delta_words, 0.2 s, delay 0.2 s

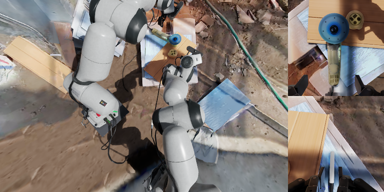R 360 1028 541, 32 83 46, 83 -1 -57, 30. L 157 875 776, 11 99 4, -60 10 -80, 90. Camera 1199, 0 97 24, 100 0 0

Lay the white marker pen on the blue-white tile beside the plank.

R left 11 up 82 near 103 tipnear 4 tipleft 2 L right 0 tipaway 0 close 1
